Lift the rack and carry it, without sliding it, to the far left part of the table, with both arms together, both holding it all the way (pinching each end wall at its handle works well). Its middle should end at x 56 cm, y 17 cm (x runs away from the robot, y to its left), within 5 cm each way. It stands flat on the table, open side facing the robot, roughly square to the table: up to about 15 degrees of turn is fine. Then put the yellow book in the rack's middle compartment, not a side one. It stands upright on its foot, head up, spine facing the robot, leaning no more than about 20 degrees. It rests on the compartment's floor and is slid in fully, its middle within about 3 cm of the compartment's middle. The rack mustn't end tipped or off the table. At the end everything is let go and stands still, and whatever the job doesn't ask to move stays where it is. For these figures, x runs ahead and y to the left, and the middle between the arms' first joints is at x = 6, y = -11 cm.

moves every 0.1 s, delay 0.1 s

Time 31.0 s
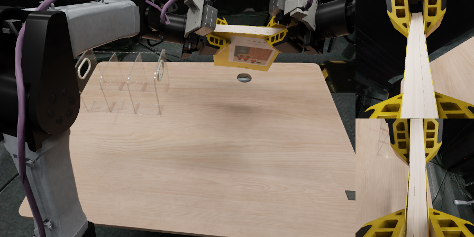C548 R543569368430549551518443580016 L527575375597524497483558420017

R499497500501499501540
R499497500501499500540
R500499500500500500540
R502507497496501499512 L496483498503502495490
R503512496494502498506 L495471497506503492490
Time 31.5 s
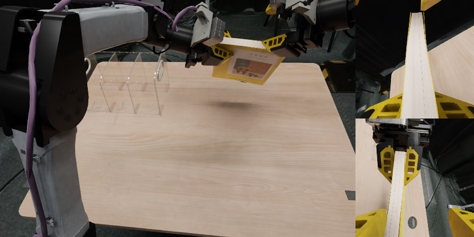C548 R542565369427545552518438577065 L529583375595532498481552417017

R503513496494502498500 L496470497507503492490
R503512497495502498500 L496471497506503492490
R503511498496502498500 L496473495505503493490
R512504487495500498506 L498479494503503494490
R520497475495498499506 L500489495501502497490
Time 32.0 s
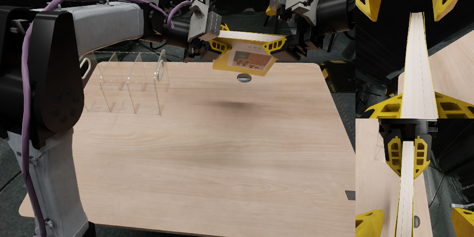C548 R542567368428547551518442579068 L528576375597526499483559421017

R527487470497497499508 L489501496499502499490
R531476469500498501505 L476510498498501500490
R525473473502497501506 L462510500497494499490
R519476476502496502500 L453508501497487498490
R512483484502496502500 L458498493493476494490
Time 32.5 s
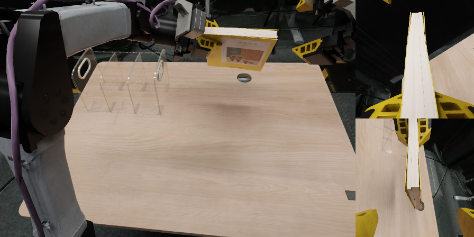C548 R555561359431551551518443580078 L517577374597523502488558419017

R508489490502497503500 L467487489491467489490
R503496495501498503500 L473487486489461488490
R501499498501498503500 L473488492488457488490
R500498500501498503500 L470492498487453489490
R499498500501498503500 L467498501485451489490
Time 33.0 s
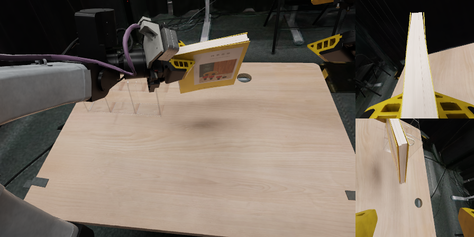C548 R557559357431550551517442580078 L505577362594516531522544413017

R500498501501498503500 L464502500484449490490
R500498501501498503500 L460505500483448491490
R500498501 L455506500484446491490
L451510498483444492490
R500501502 L449512497483445492490
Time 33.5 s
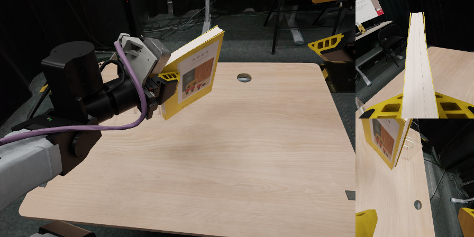C548 R557558356429548551517441579078 L496575351571514569564526428017

R501502502 L446514495483445492490
R501502502 L449514496484452494490
L451513495485458495490
L445512501488470497490
L439506505493480498490
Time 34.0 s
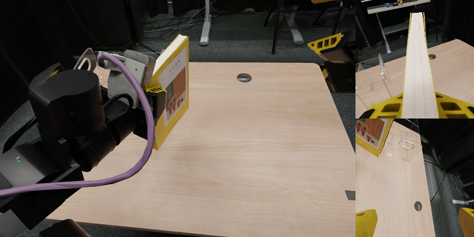C548 R557558357428548550517442580078 L486579341541525588590506457017

L426498512498483497490
L425497515500486498490
L436503514499489500490
L447508513497492501490
L463509511497495501490
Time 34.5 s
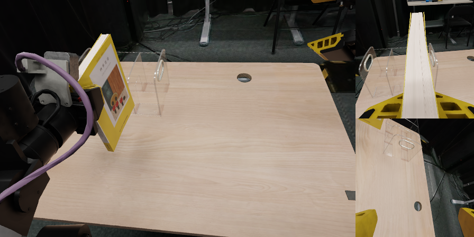C548 R557558357428548550517442580078 L455576344517522596599500483017

L472507510497495502490
L484503508499496503490
L489500507500497503490
L491499507501496503490
L489499507501495503490
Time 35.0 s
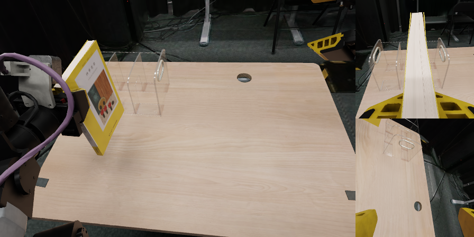C548 R557558357428548550517442580078 L449579345517525595599497483017

L488499507501494504490
L488499507501494504490
L488499507501494504490
L489498506501494503490
L492497503501495502490
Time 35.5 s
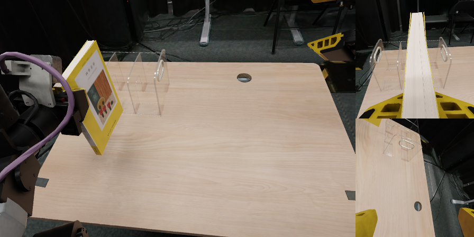C548 R557558357428548550517442580078 L448579346515526595599498485017

L495497501501497501490
L498497500
hold
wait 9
L499491514504498501490
L498484528507496502490
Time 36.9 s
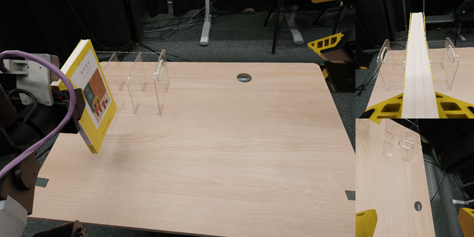C548 R557558357428548550517442580078 L445579347511526596599500488017

L500484546508496501490
L503483556508497500490
L504482561508497500490
L505482561508497500490
L506477561509497500490
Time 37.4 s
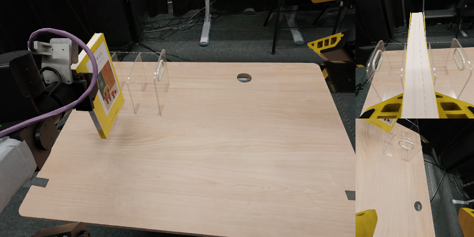C548 R557558357428548550517442580078 L447584365512531594599500488017

L507477561509497500490
L506484555509498500490
L506492548508498500490
L505500535507498499490
L505505528506498499490
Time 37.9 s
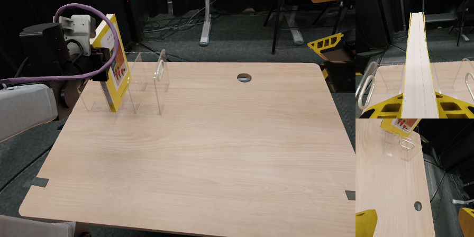C548 R557558357428548550517442580078 L450585389512529595599501487017

L504508517506499499490
L503510511506499499490
L502512505504499499490
L502517501
L502521498499499499490
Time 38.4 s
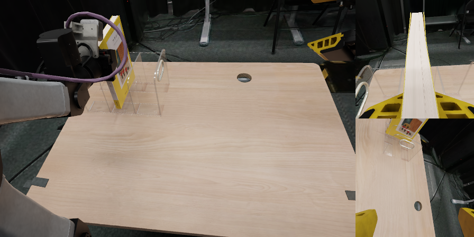C548 R557558357428548550517442580078 L450590393512525596599501487017

L502522497497499499490
L502516497498499499514
L502511497499499499514
L502509496499499499512
L502520494494498499500
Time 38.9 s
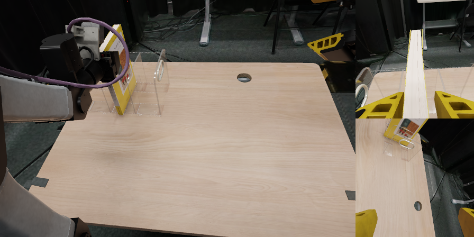C548 R557558357428548550517442580078 L450589395512519597599502487029

L502527493491498499500
L502529492490499499500
L501530492490499499500
L500527493490499499500
L500520496492499500500
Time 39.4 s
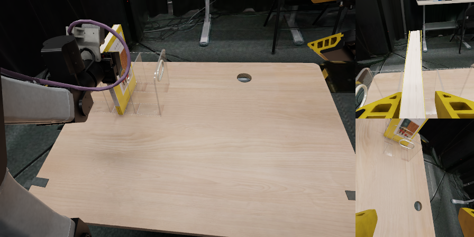C548 R557558357428548550517442580078 L451591393512521597599501488029

L500512498495500500500
L500507499
L500504500
L500503500
hold
